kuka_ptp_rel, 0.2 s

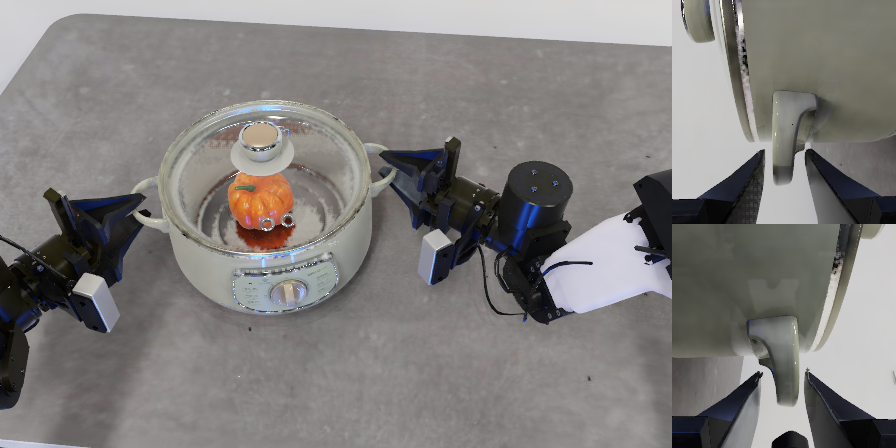R joints 24 125 57 70 -33 -90, 451 -5 114, 55 84 -2, 1 2 100, 25. L joints 16 103 16 83 48 95, 359 274 115, 85 -53 -7, -5 5 -100, 25. Camera -40 16 623, 61 5 -79, 8 -100 0

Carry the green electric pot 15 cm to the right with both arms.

R: PTP_REL {A1 0.10, A2 -0.01, A3 0.09, A4 -0.12, A5 0.52, A6 -0.12}
R: GRIP(0.0)
L: PTP_REL {A1 0.00, A2 0.27, A3 -0.22, A4 0.94, A5 -0.22, A6 -0.53}
L: GRIP(0.0)
